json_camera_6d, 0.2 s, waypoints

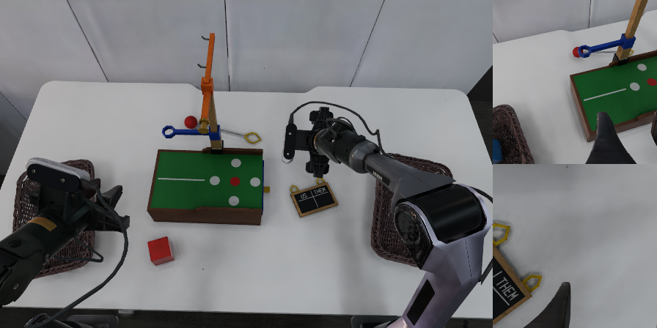R 174 -54 885, 1 -4 100, 8 -100 -4, 96. L -247 44 609, 23 -40 89, 96 26 -13, 35. Camera 884, 1 -48 -88
{"right": {"position": [0.174, -0.054, 0.885], "rotation": [-0.997, -0.083, 0.004, 0.082, -0.996, -0.043], "gripper": 0.096}, "left": {"position": [-0.247, 0.044, 0.609], "rotation": [0.177, -0.880, -0.442, 0.956, 0.260, -0.135], "gripper": 0.035}}

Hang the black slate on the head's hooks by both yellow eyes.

{"right": {"position": [0.178, 0.006, 0.895], "rotation": [-0.986, 0.143, 0.082, -0.124, -0.971, 0.203], "gripper": 0.097}, "left": {"position": [-0.253, 0.061, 0.610], "rotation": [0.178, -0.851, -0.494, 0.950, 0.279, -0.138], "gripper": 0.036}}
